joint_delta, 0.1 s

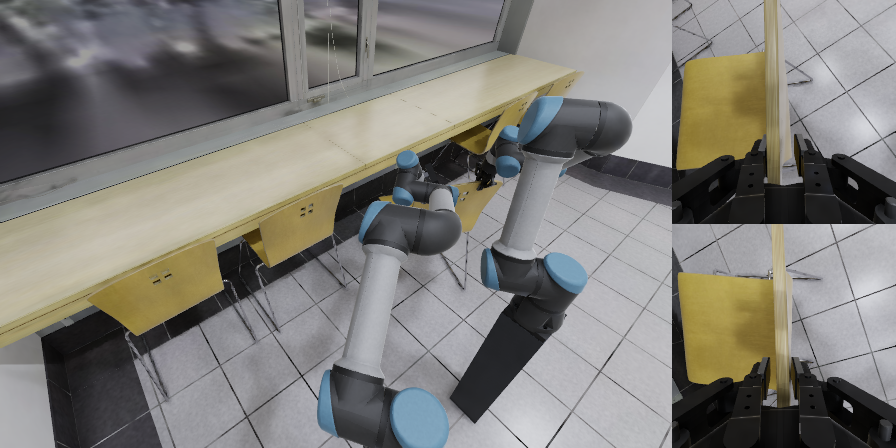R joints -233 -70 115 -147 -83 60, 474 -663 82, 23 -10 -97, -90 37 -25, 20. L joints -235 -26 48 -137 -108 63, 585 -433 52, -2 -51 -86, -85 47 -26, 22. Camera -70 564 941, 58 -46 -68, -62 -78 0

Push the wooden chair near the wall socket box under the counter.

R515526459503484497501 L509530449507478486504
